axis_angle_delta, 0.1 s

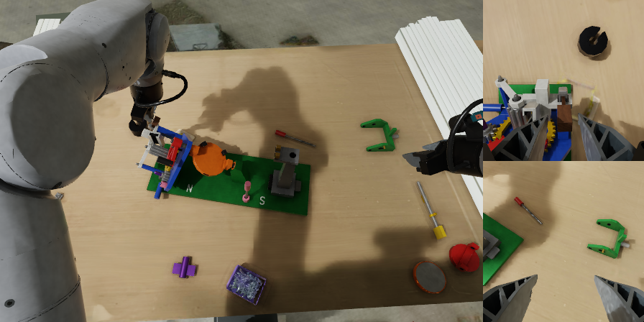R 371 -360 235, 54 19 -82, 34 -94 0, 50. L 536 206 174, 3 16 -99, 98 -22 -1, 27. Camera 101 15 757, 46 -2 -89, -5 -100 0

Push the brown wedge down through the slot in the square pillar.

right position: 0.0 0.0 0.0
left position: 0.0 -0.6 2.1; rotation: -0.41 0.85 -0.33 0.1; gripper: 4.5
